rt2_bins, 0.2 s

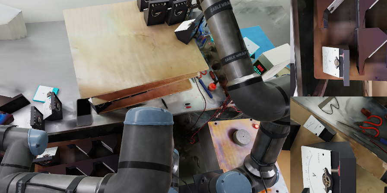R 700 -153 402, 2 2 -100, -75 -66 -3, 88. L 300 648 142, 4 0 -100, -100 0 -4, 87. Camera 53 278 1027, 43 -16 -89, -19 -98 9

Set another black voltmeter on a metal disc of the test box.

0 128 128 129 128 128 128 118 128 128 128 128 128 128 0
